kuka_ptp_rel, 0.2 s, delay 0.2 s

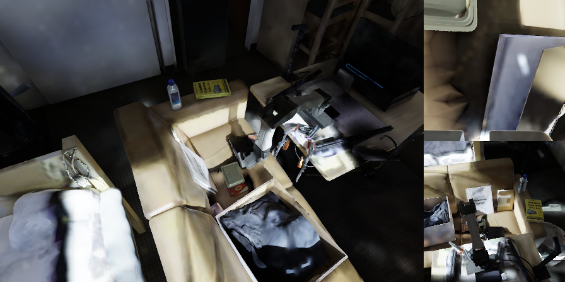R joints 2 164 74 -7 31 13, 263 -70 -270, -10 -52 -85, -13 -84 53, 0. Camera 853 442 877, -29 -51 -81, -87 49 0

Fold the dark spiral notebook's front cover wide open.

PTP_REL {A1 -0.92, A2 -3.26, A3 -2.98, A4 0.41, A5 0.71, A6 -0.95}
